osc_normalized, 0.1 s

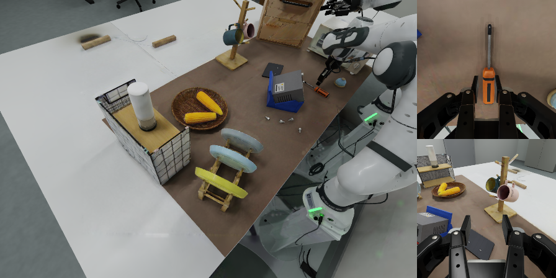R 563 -290 333, 56 80 -21, 82 -57 -1, 48. L 360 -156 63, 0 -3 -100, -2 -100 3, 28. Camera 254 958 743, 34 -44 -83, -72 -69 8

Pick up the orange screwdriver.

[0.000, 0.000, 0.000, 0.000, 0.000, 0.000, -0.10, 0.012, -0.001, 0.001, -0.007, -0.003, 0.002, 0.37]
